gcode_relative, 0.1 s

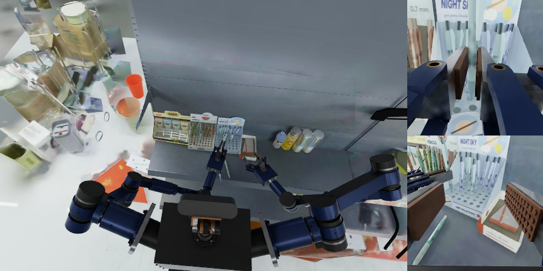R 416 -216 148, 83 49 -26, 50 -87 -1, 59. L 513 -73 100, 97 -25 -2, -25 -97 -1, 8. Camera -187 9 1272, 54 2 -84, 8 -100 2

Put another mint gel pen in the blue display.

T1 G91 G1 X0.0 Y0.0 Z0.0 A0.0 B0.0 C0.0 S60.0
T2 G91 G1 X-0.6 Y-1.3 Z-2.1 A0.0 B0.0 C0.0 S3.3
